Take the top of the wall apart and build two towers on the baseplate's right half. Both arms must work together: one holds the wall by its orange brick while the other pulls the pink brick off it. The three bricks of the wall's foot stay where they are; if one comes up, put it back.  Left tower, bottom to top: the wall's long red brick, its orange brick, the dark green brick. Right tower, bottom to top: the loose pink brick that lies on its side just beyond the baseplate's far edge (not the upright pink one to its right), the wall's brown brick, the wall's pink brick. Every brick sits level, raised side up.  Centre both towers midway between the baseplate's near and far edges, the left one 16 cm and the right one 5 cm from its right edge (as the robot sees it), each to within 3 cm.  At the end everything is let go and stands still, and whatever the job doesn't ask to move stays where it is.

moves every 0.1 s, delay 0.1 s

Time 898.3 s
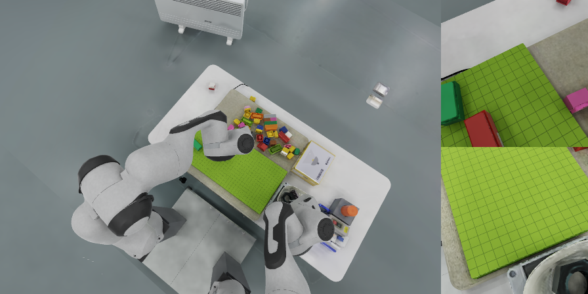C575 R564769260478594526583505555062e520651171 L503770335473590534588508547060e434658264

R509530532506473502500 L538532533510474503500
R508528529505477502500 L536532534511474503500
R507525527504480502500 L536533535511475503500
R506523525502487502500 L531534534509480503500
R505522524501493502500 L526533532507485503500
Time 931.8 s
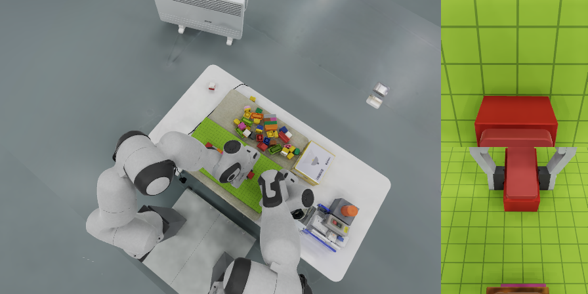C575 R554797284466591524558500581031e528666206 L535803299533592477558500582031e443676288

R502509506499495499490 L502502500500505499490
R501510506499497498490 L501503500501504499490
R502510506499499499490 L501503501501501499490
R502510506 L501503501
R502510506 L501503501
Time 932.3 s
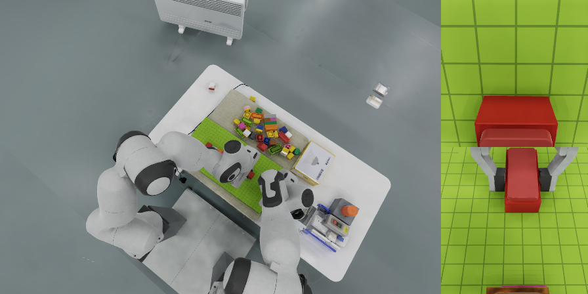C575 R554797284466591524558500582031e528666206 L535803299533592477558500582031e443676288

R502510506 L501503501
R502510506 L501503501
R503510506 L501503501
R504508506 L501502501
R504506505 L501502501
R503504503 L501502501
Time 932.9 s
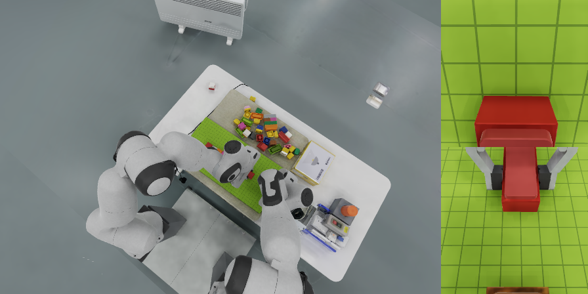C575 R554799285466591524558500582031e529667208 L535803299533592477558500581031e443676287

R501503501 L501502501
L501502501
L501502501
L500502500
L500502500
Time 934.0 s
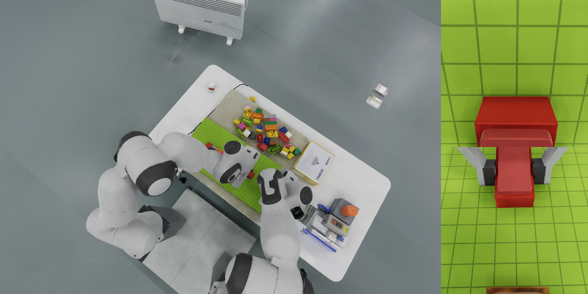C575 R555800286468592524559500581031e529668209 L535803300533592478557499582031e444676287

R499507496500496500490 L497514498499503500490
R499509495500497500490 L496517498
R498511495500499501490 L496520498499500500490
R498511495 L496519498
R498511495 L496518497
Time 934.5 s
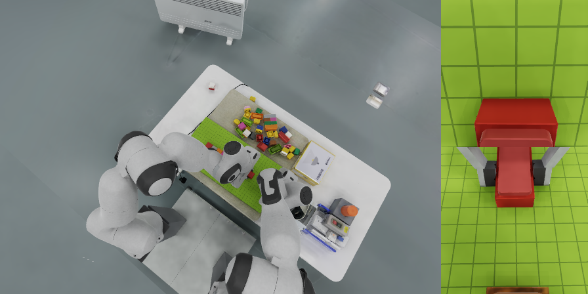C575 R555801286468592523559500581031e529668209 L535804300533592479558498582031e444676287

R498510495 L496516497
R498510495 L496516497
R498510495 L496516497
R498510495 L496516497
R498510495 L496516497
R498510495 L496516497
R499507496 L497511498
R499504497 L498506499
R499500499 L499502499
R500497500 L501497500
R500497500500499500532 L500496500498500500531
R500496500500499500532 L500496500498500500531
R500491499500499501531 L499491500498500500530
R501486497500499501510 L498485501498500500509
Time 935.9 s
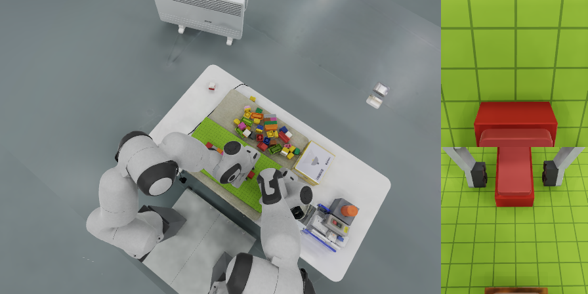C575 R555800286468592523558500581058e529668209 L535804300534592479557498582057e444676288

R501475497 L493475503
R500465496 L488465505
R484458505 L473455514
R467454514 L459448522
R451460523 L443452529
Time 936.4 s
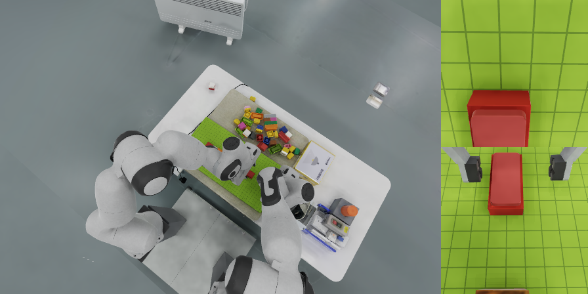C575 R555795289469592523558500581060e528666207 L535798304536591477556499583062e440674287

R440468529 L432459530501502503500
R436477531 L426470529502502503500
R439482532 L426478527501501503500
R443484532 L428486526501501503500
R446486534 L430492526501501504500
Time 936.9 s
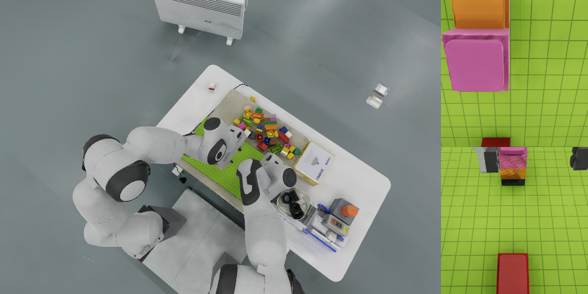C575 R534786302467591523558500582060e521664206 L515786320537590477557498582062e426665282

R448489536 L439498520501502503500
R448493537 L447503515500501503500
R455500534 L463508505500501503500
R461506530 L476512497499501503500
R474511522 L487510491499502502500
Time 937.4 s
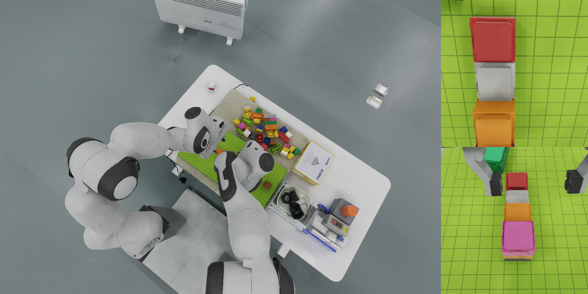C575 R514782315467591523558500582060e516666210 L497788331536591479556497583062e419663281

R483514515 L494509489
R492512509 L496507490
R496509505 L496505491
R498504503 L495504493
R498499502 L495503494
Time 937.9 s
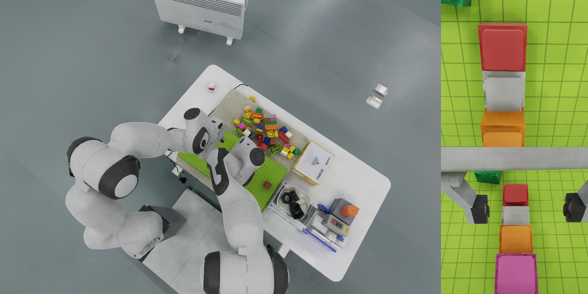C575 R508787319467592523558501582060e514671215 L497789330535591477557499582062e419664282

R498497501 L494503494
R498496500 L495503494
R498497499 L495503495
R498497499 L496501496
R498497499 L497500498
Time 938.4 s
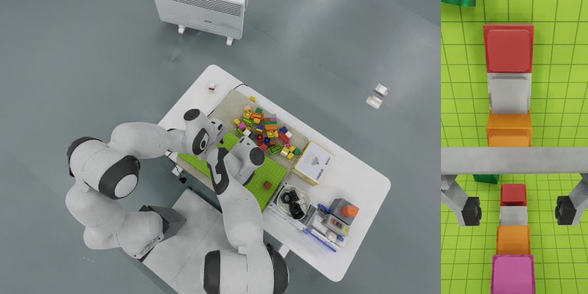C575 R508787320467591523558500582060e514671216 L496790329535591477558499582062e419664282

R498497499 L498499499
R499497499 L498498500
R500498499 L498498500
R502498498 L498498500
R502498498 L498498500
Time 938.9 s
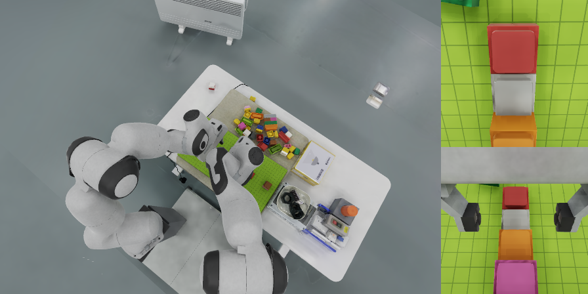C575 R507787320467592523557500582060e514671216 L496791328534591477558499582062e419664282

R501498498 L498498500
R500498498 L498498500
R499498498 L498498500
R499498498 L498498500
R499498498 L498498500
R500498498
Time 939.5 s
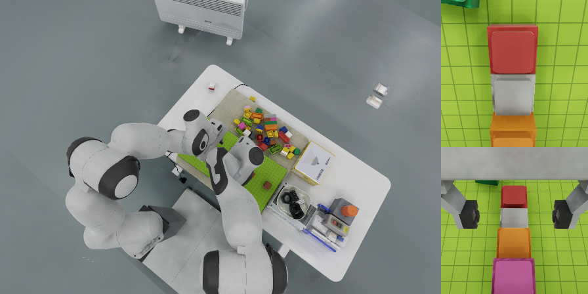C575 R507787320467592523557500582060e514671216 L495791328534591477558499582062e419663281

R500499498
R500500498
R500500497
R500501497
R500501497
R500500498
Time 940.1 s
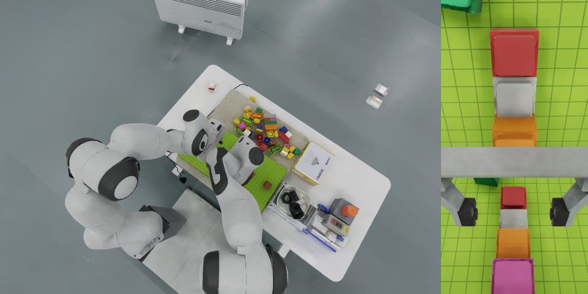C575 R507787320467592523557500582060e514671216 L495790328534591478558498582062e419663281

hold
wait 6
R496509502 L505509497
R493517505 L508517495
R490524507 L511525493
R491523509e503515516 L512523495e507514520
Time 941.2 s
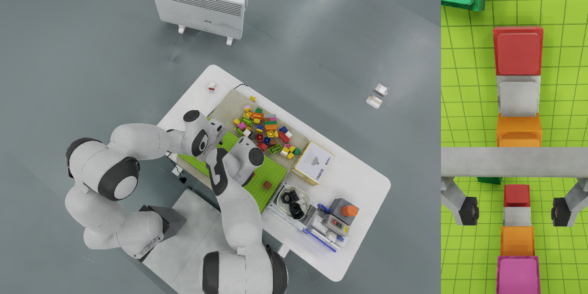C575 R507787319467592522557500582060e514671216 L495791327533592477559499581062e419663281

R493520510e506514515 L511520498e506513518
R496515511e510513512 L508515501e505511515
R496519514 L509519502
R499517513e512515514 L508517503e506512515
R501516513e514514513 L509515503e506512515
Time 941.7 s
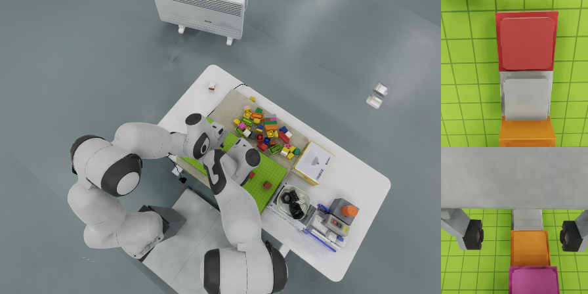C575 R504791319466591522558502582060e514672217 L496795325533591476559499581062e420665283

R502514513e516513512 L509513503e505510513
R501514514 L509513503
R501512513e514513511 L508512504e505510513
R501511513e514513511 L508512504e505510512
R500513514 L509514504
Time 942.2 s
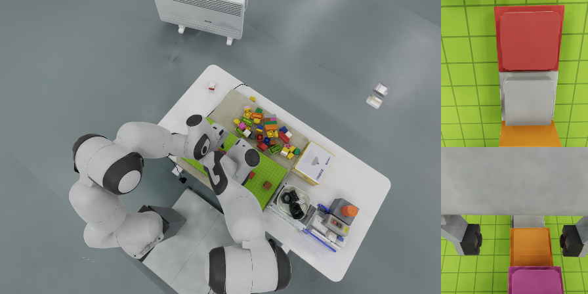C575 R504793319466592522558502582060e517674218 L497796325533591476559499581062e421666285

R501512513 L509513504
R501511513 L509512504
R501510513 L508510504
R501509513 L508509505
R502508513502500499492 L507507505500498499490
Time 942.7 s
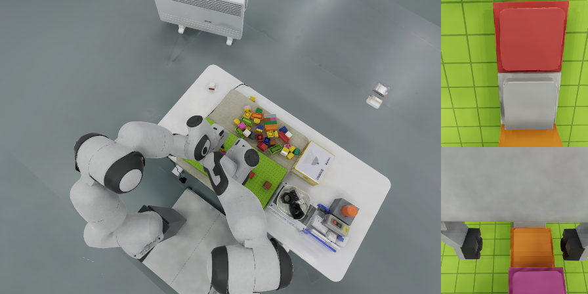C575 R503794319466592522558502582060e518674219 L497798324533592477559499581062e421667286

R502508513502500499492 L506505505500499499490
R501507512502500500460 L504502504500499500460
R500507509501500500460 L502500503500499500460
R500504506501500500464 L501499502500499500464
R499504503500500500470 L501498501500500500469
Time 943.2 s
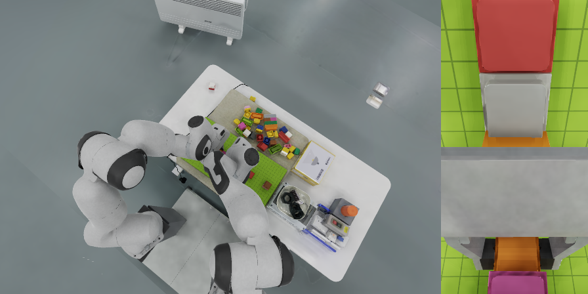C575 R504794322467591523558500582031e520676220 L498800326534591477557499582031e422668288

R499504502500500500470 L501498500500500500469
R499504502500500500470 L501498500500500500469
R497501501 L499500499
R494499499 L496501497
R495495499 L496502497
R495491499 L496502497
R502482494 L496502497
R510473489 L496502497
R522472480 L496502497
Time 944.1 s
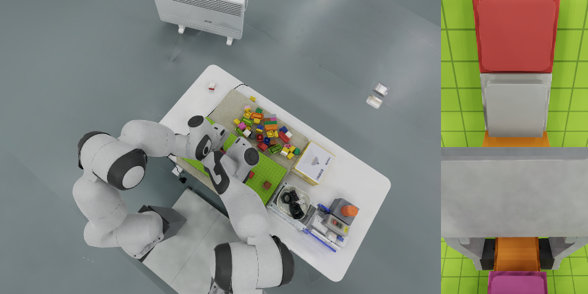C575 R504794322467591523558500581031e520676220 L498800326534591478557499582031e422668288

R534471472 L496502497
R544472465 L495503497
R548477457 L495502497497500497490
R543481453 L496501497495500493490
R536484453 L496500497493500490490
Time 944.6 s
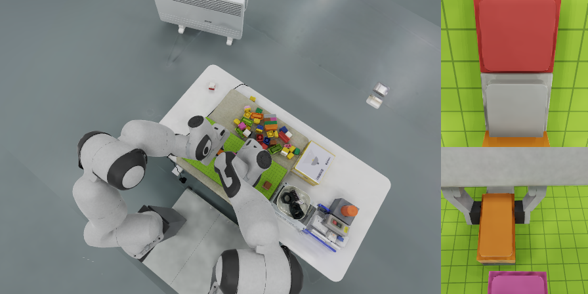C575 R518790317468592524559499581031e524672215 L498800326534591477557499582031e421669288

R532485454 L497499497491501487490
R530485454 L497499497489501486490
R530484455 L498498497488501485490
R531484455 L500498498488501485490
R533484456 L501498499488501484490
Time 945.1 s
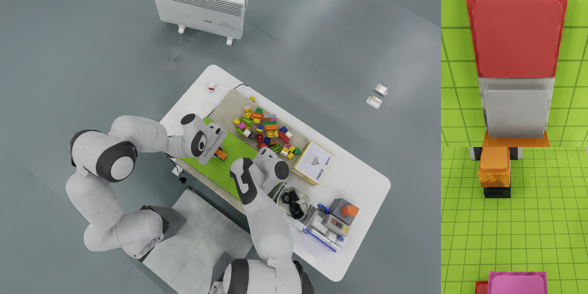C575 R533789307469592523558499581031e529668208 L497799325545584470557498582031e413672292

R533484456 L503498499488500484490
R533487456 L503497500488500484490
R532490456 L503497500489500485490
R530493456 L503496500490500485490
R526498459 L502495500492500489490
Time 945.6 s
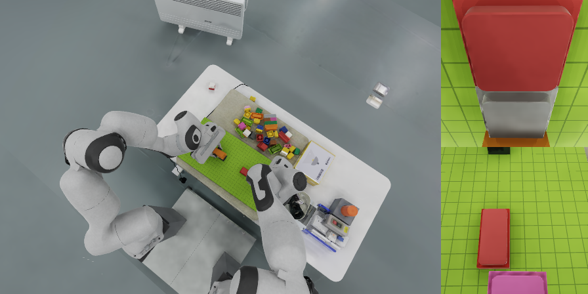C575 R548788296469592523558499581031e532665203 L496798325556573461557499582031e404677297

R522502462 L502493500494500492490
R512504470 L501488501497500495490
R503506477 L501484501498501497490
R496504484 L509477496
R494503489 L516471491
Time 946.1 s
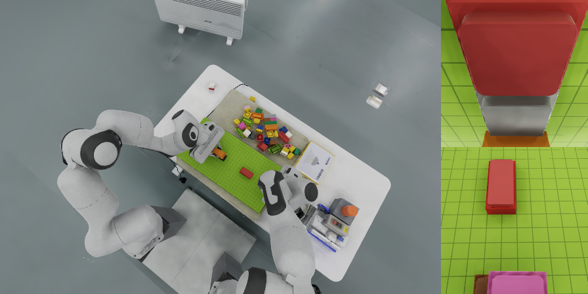C575 R557792287469592522558500582031e535665201 L496797325560568458557500582031e400679299

R494501491 L527472484502500502490
R495500492 L534476478505500507490
R495499493 L535482475508499511490
R496499493 L537487472510499514490
R496499493 L537489471511499516490
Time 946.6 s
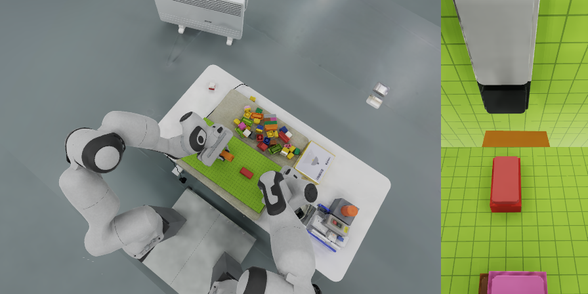C575 R557793286468592522557500582031e535665201 L509791318558572460558499582031e407676296

R496498493 L535490473511499516490
R497497494 L533493476512499517490
R498497495 L530494479513500516490
R498497495 L528494483513500515490
R498497496 L523492490510500512490
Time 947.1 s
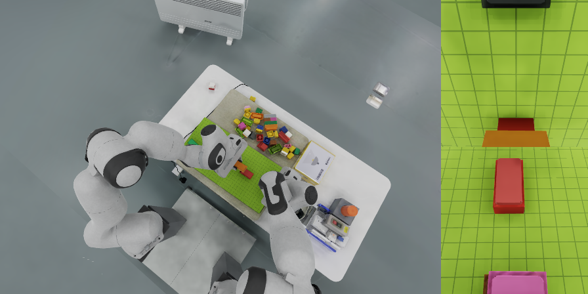C575 R556793286467591524558500582031e535665201 L522792307545583468558500582031e424671290

R499497497 L519495494509500509490
R500497499 L515497498507500507490
R501497501 L513500499506500505490
R501497502 L512500500505500504490
R501498502 L510497501504500503490
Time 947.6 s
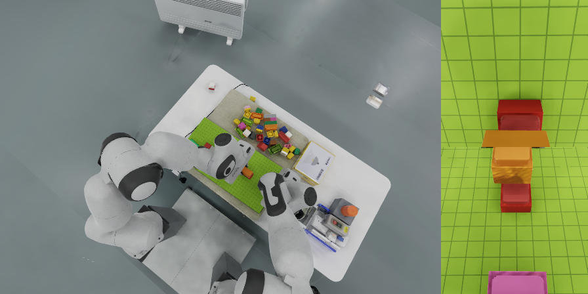C575 R556793284467591523558500582031e534664200 L528794302536590475558500581031e435669283

R500499502 L509498502503499502490
L508499503
L507501503
L507501503
L508502503
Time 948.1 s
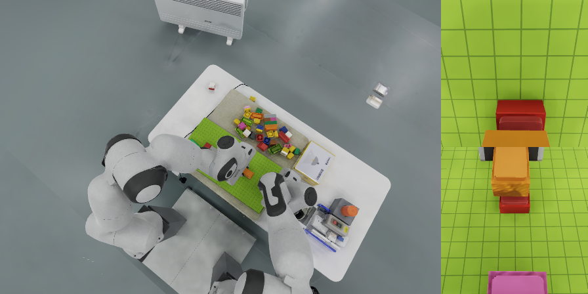C575 R556792284467591523558500582031e534664200 L529796302534591477558500582031e438669283

L508503503
L508502502
L508501503
L508499503
L508498503
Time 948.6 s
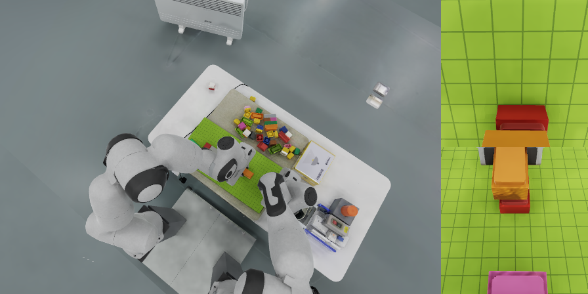C575 R556792284467591523558500582031e534664200 L529797302534591477557500582031e439670283

L508498503
L508498503
L508498503
L506499502
L504500501
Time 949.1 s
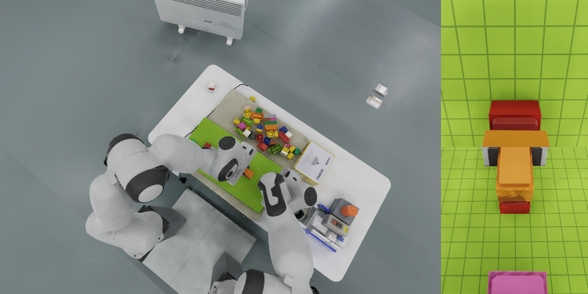C575 R556792284467591523558500582031e534664200 L530797302534591478557499582031e439670283

hold
hold
hold
hold
hold
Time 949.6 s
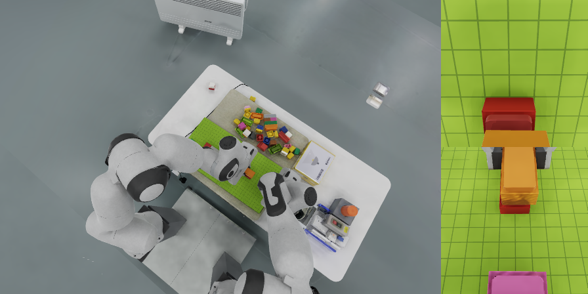C575 R556792285467591524558500582031e534664200 L531797302534591478557499582031e440671283

hold
L496500499
L494501498
R500502499 L494502498
R498502497500499500490 L494503498
R498505497 L494505498
R499507497 L494507499
R499508497 L494508499
R500510497 L495508499
R500510497500502500490 L496506499501497500490
R500509497500504500490 L496504498501494500490
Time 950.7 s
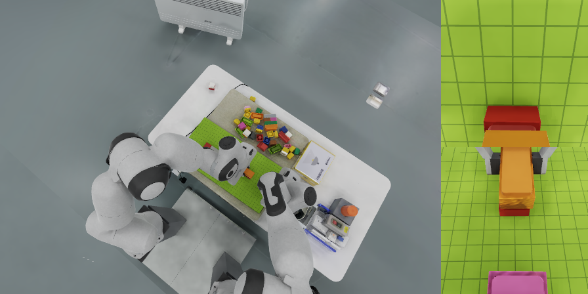C575 R555793285467591524558500581031e534664200 L530799302534591477557500582031e440671284

R500507497500498499490 L496503498501501500490
R500506496499490499490 L496503498500508500490
R500505497499496499490 L496503498500503500490
R501505498499503499490 L497503498500495500490
R502505498499499499490 L497503499499499500490
